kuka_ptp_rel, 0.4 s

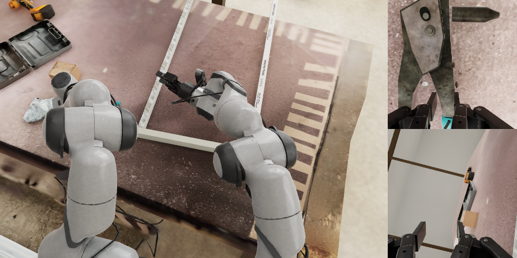R joints 21 56 4 -78 127 124 -71, 756 228 193, 45 90 1, 21 -9 -97, 50. L joints -5 40 31 -110 -43 151 -108, 604 529 43, 20 6 -98, 30 95 12, 28. Camera -115 -31 1220, 53 7 -85, 14 -99 0

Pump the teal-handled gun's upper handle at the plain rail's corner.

R: GRIP(50.0)
L: PTP_REL {A1 0.23, A2 0.65, A3 -0.31, A4 0.39, A5 -0.11, A6 0.00, A7 -0.18}
L: GRIP(0.4)
